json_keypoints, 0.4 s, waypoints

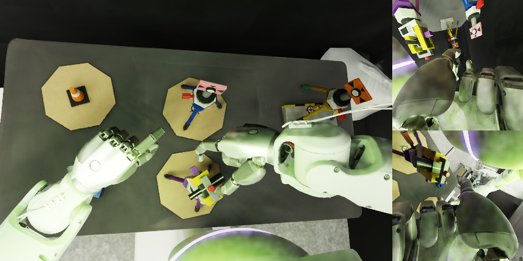R 308 22 312, -45 35 -82, -89 -24 39, 68, tips -59 -50 202, -58 -131 201, -29 -73 101, -9 -77 96, 11 -85 87. L 393 136 303, 45 -74 -50, 55 -21 81, 30, tips -45 77 196, -45 115 195, -23 80 98, -2 81 92, 15 86 84. Camera 324 163 857, 14 -20 -97, -11 -98 19
{"right": {"points": [362.6, -20.0, 410.6, 347.2, 31.9, 294.8, 268.8, 11.2, 329.5], "thumb": [-59.3, -50.3, 201.9], "index": [-57.9, -131.0, 201.1], "middle": [-29.1, -73.5, 100.8], "ring": [-9.0, -76.8, 96.0], "little": [10.5, -84.5, 87.1]}, "left": {"points": [338.7, 224.2, 362.7, 406.6, 130.3, 322.7, 379.1, 140.8, 282.5], "thumb": [-45.4, 77.0, 195.5], "index": [-44.9, 114.7, 194.8], "middle": [-23.2, 80.1, 98.2], "ring": [-2.2, 81.1, 92.5], "little": [15.0, 85.7, 84.0]}}

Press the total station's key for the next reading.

{"done": true}
